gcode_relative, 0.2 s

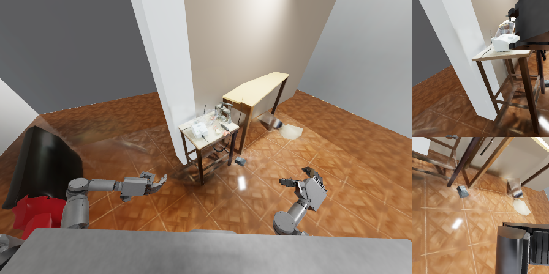R 427 -438 139, 71 20 -68, -20 98 8, 124, tips -60 -28 152, -103 -170 146, -79 -190 142, -5 -90 64. L 445 382 119, 84 31 -45, 32 -95 -7, 129, tips -62 47 147, -95 192 126, -74 219 119, -11 105 32. Base. Camera 58 -1 807, 73 5 -68, 3 -100 -3

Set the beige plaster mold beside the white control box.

T1 G91 G1 X0.1 Y0.0 Z0.6
T2 G91 G1 X1.8 Y0.4 Z1.4 A0.1 B-0.2 C0.1 S129.0
